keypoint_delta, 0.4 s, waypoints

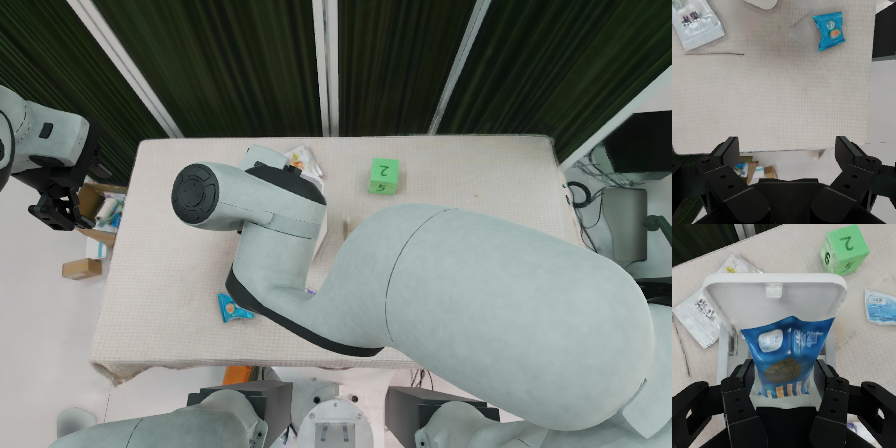R -105 661 305, 18 91 37, 91 0 -42, 54. L -401 533 263, 0 100 0, -4 0 -100, 85. Camera 882, 0 93 38, 100 1 0

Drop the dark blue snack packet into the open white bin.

R495506501501497504502497505 L500500500500500500500500500
